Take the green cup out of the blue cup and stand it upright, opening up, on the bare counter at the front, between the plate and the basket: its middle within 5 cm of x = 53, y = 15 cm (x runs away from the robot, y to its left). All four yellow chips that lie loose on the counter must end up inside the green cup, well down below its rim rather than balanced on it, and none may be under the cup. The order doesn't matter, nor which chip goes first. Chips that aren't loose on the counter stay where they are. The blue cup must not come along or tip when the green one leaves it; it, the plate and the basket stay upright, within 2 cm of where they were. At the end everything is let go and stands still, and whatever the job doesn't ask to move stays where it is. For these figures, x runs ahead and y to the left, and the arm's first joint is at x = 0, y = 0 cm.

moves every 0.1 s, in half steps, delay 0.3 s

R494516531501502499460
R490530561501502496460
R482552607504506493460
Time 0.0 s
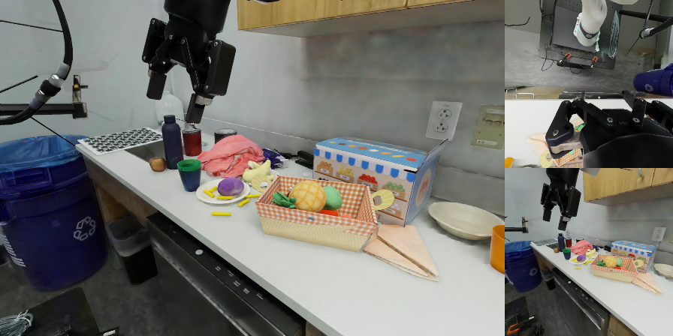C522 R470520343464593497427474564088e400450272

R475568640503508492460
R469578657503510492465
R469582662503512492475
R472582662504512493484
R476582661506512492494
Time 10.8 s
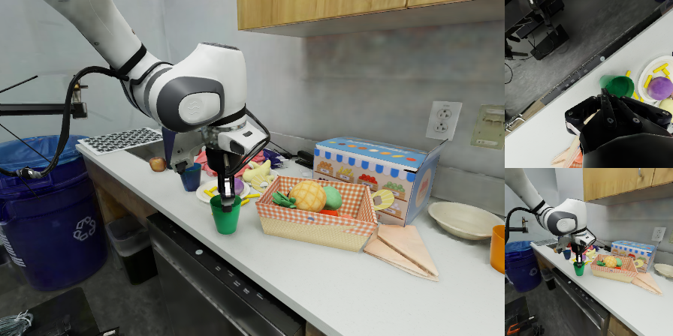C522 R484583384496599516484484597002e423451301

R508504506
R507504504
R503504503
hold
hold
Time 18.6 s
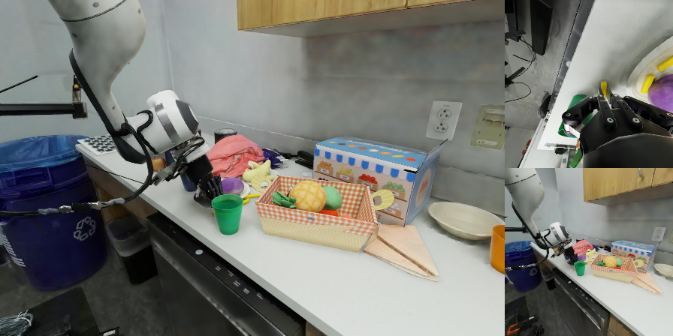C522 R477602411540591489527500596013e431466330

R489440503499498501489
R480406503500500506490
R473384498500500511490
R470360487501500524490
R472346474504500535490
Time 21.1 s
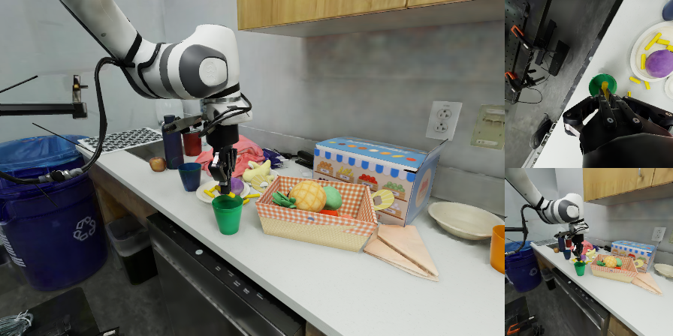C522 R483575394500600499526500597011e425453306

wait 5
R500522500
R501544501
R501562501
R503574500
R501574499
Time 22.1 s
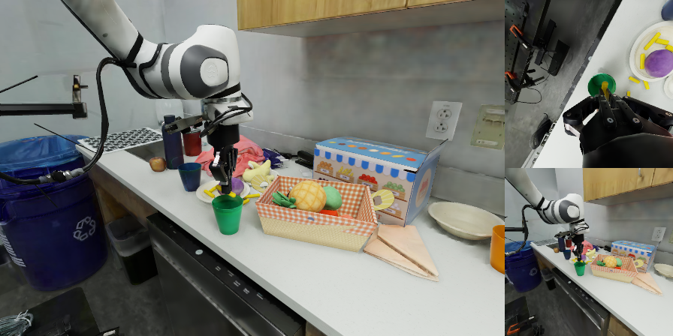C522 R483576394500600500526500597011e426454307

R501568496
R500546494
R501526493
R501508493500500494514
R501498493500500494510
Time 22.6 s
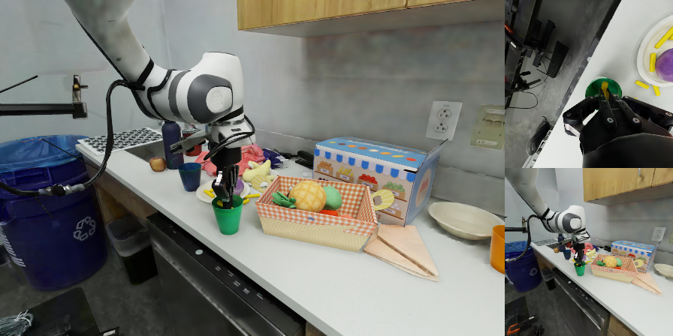C522 R483588395498600500526501596011e431457312

R501496493500500494510
R501496493
R501468490
R499438490
R503400500497498480500
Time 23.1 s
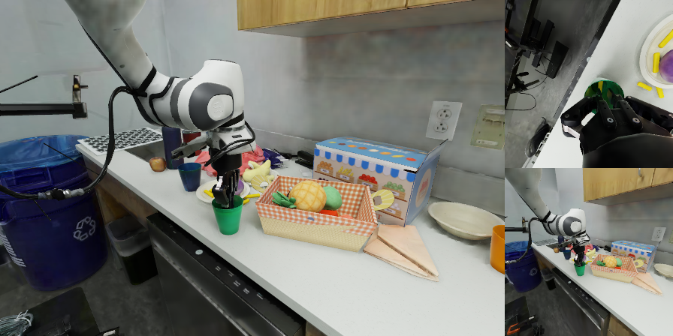C522 R483590395498600500526501597021e432457313

R504372507492496466500
R512392541489494455500
R521420572486494449500
R542490599485494442511
R561548619483492438511
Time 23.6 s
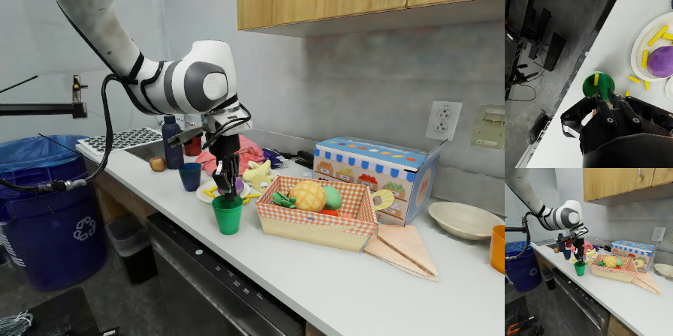C522 R486579397510600500523498597021e428455311

R574594612485494439509
R581616600485496445500
R577606570489498455500
R572584547492498463500
R554546531496500476500
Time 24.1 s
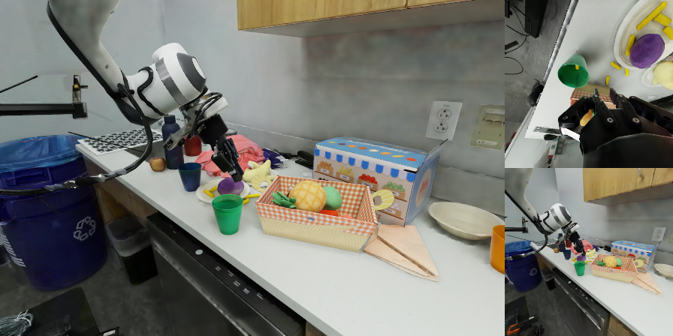C522 R492577413548588495514498599032e427459319

R537516520497502486500
R523496514500504492500
R514490511500504494500
R510494507499504496500
R507498504499504496500
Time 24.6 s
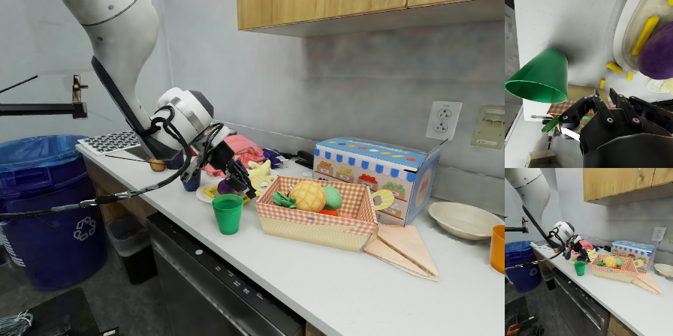C522 R500591419562578493511500599032e432469334

R506502503
R503504503
R501506501
R501504501
hold
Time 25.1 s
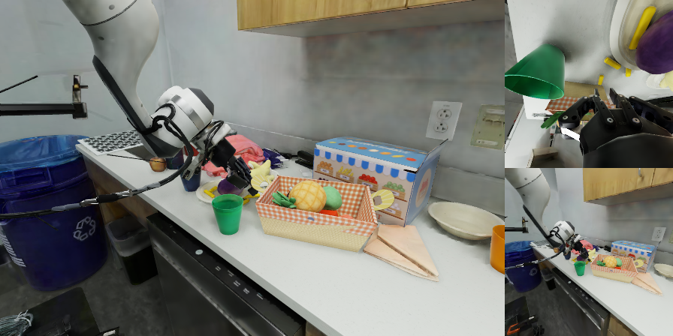C522 R502589420564577492512500599032e432469334

hold
hold
hold
hold
R513516499
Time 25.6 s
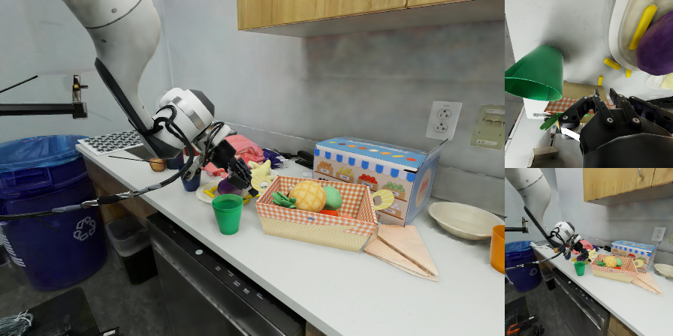C522 R502590420564577492513500599032e432470335

R523532500500498500500
R528538500
R533542502
R531540506
R527534507
R520526509
R517522509503496503500
R516518507503496503500
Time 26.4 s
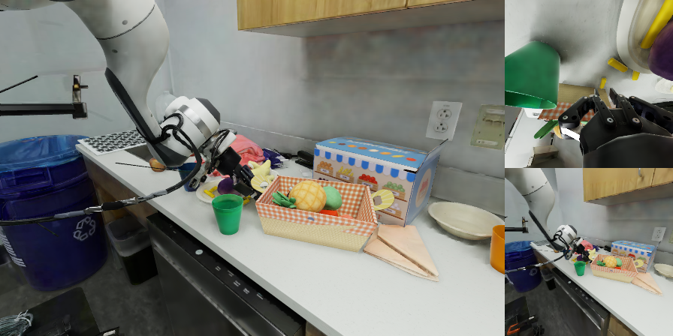C522 R506595419565576490513502599032e434473337

R516520507503496503500
R517520506504496504500
R517522506504496504500
R514518506
R510512504
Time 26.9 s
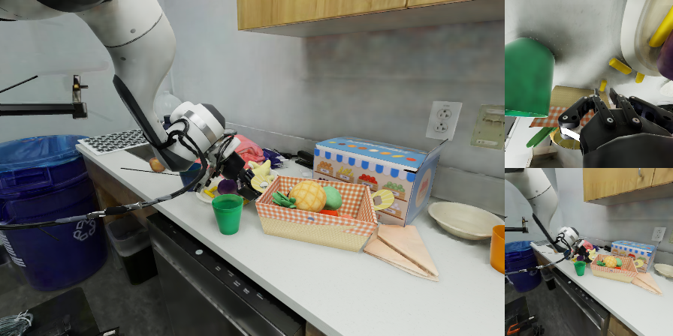C522 R509598419565576490513502599032e436475339

R506508506
R504506507
R504506507
R503506506
R503506503
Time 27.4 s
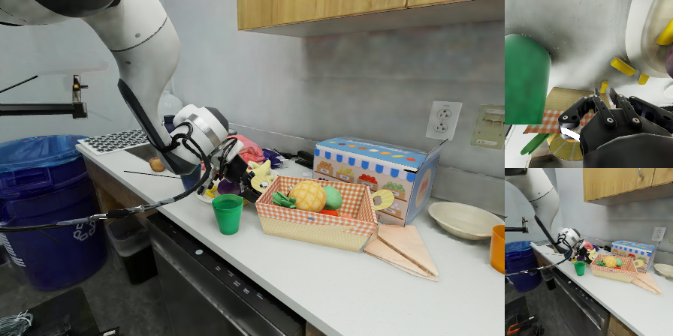C522 R510600419564576491512502599032e437477340

R504504501
hold
hold
hold
hold
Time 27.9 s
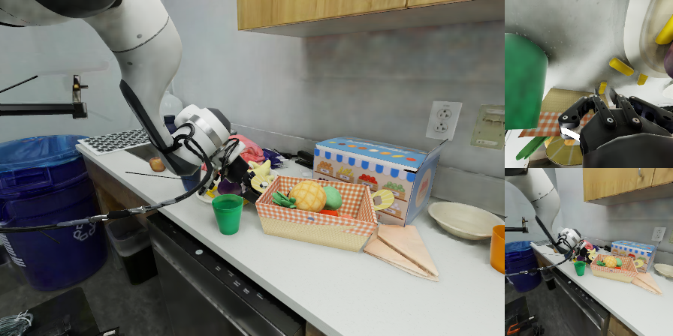C522 R511601420564577493511500599032e437477340

hold
R500498500499500499468
R500498500499500499468
R500498500499500499470
R500498500499500499480
R501498499499500499489
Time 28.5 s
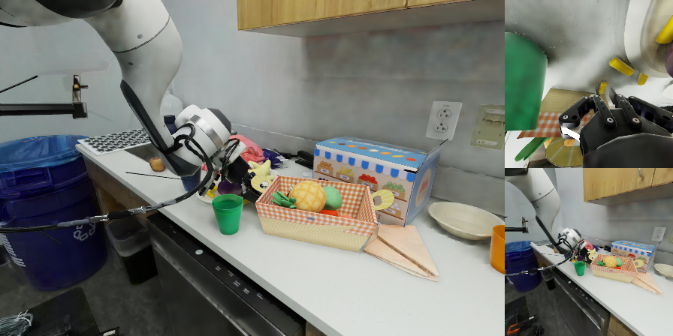C522 R511601420564577493511500599025e437477340

R501500499499500499489
R480480506500500500489
R459460512
R433436518499498507490
R412414516498498516490
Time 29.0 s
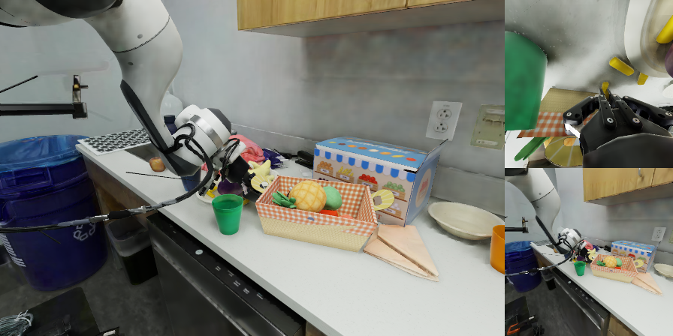C522 R511601420564577493511500599011e437477339

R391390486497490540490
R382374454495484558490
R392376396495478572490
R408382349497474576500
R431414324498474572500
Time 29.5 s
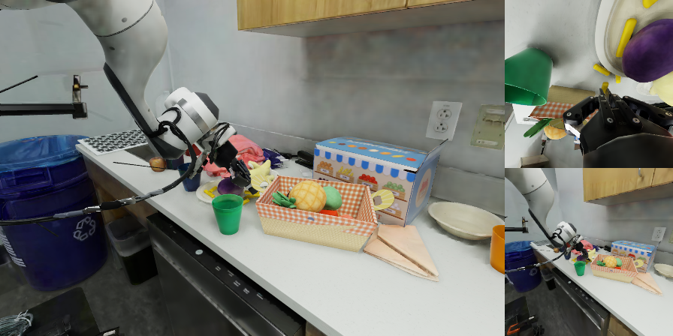C522 R499591427556582496506501600007e433471335

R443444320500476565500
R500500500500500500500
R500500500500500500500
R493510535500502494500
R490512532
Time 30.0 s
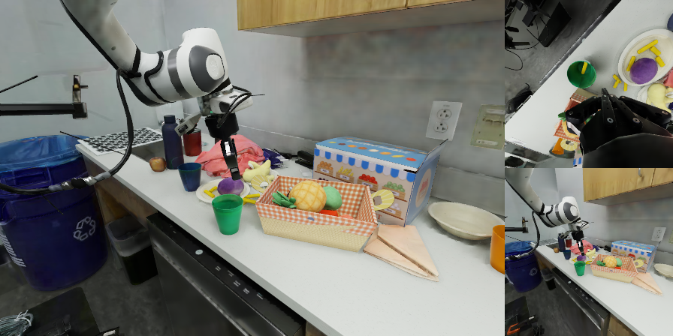C522 R489573406517598499491502600000e429457314

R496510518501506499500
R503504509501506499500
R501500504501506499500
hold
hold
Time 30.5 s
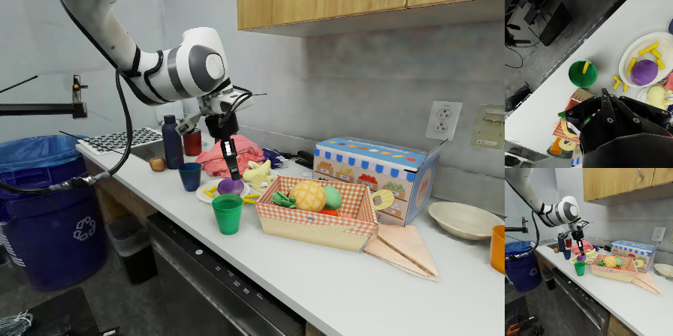C522 R489574408518598499489503599000e429456313

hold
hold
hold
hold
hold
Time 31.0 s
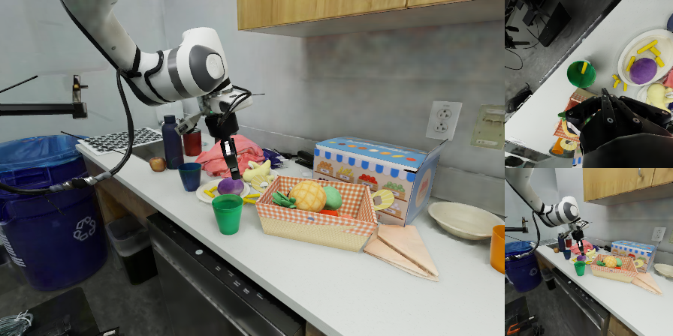C522 R489573409519598499492503600000e429457314

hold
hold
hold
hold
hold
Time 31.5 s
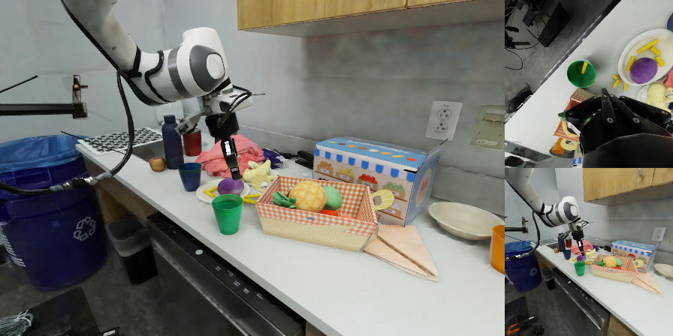C522 R489573409519598499492503600000e429457314

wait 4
R510522524501504490528
R518544550503506480528
R525568579506510472526
R528584599506512469517
R528578594506510472508
R531564582504510476500
R528538557503508483500
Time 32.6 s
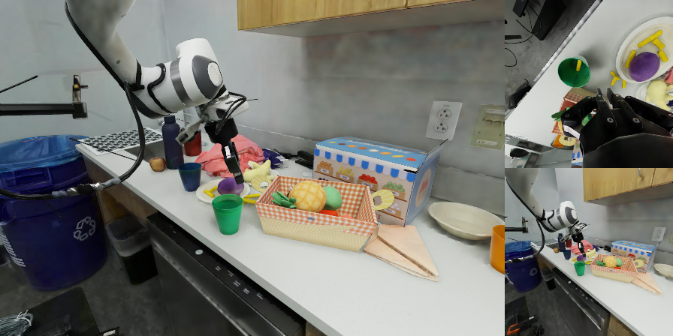C522 R491578414529596500494502600024e431459318

R525514537503506489500
R520498523501504493500
R515490513
R510490507
R506494506
